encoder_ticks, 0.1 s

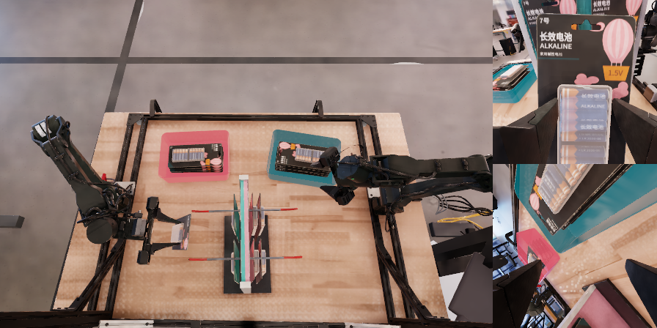R joints -2 47 32 -35 17 131, 60 -220 144, 32 61 -72, -64 -42 -64, 79. L joints -54 52 23 7 -51 -12, -137 200 203, -2 -97 -23, -99 5 -11, 50. Camera -312 -7 1026, 42 2 -91, 1 -100 -1
2027,2585,2417,1646,2242,3534,79,1437,2644,2309,2125,1472,1913,50

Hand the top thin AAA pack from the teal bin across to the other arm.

1964,2606,2438,1615,2197,3566,80,1403,2683,2305,2198,1432,1925,9
